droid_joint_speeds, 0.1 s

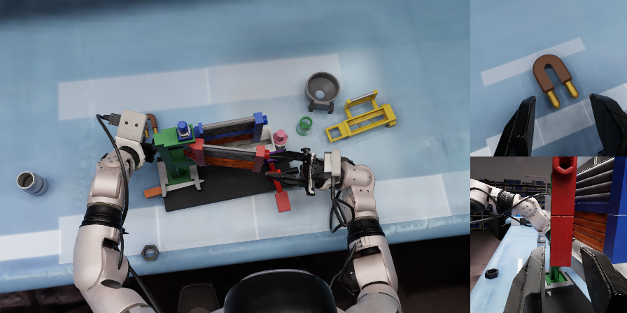R joints -29 -19 5 38 40 -20 85, 292 -52 148, 18 94 29, 98 -19 0, 28. L joints -52 44 -40 40 -52 33 -13, 416 192 22, 62 -25 -74, -33 -94 5, 46. Camera 86 37 952, 28 -3 -96, -10 -100 0

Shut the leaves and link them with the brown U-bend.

[0.00, 0.00, 0.00, 0.00, 0.00, 0.00, 0.00, 0.66, -0.07, -0.11, -0.04, 0.26, 0.08, -0.12, -0.10, 0.44]
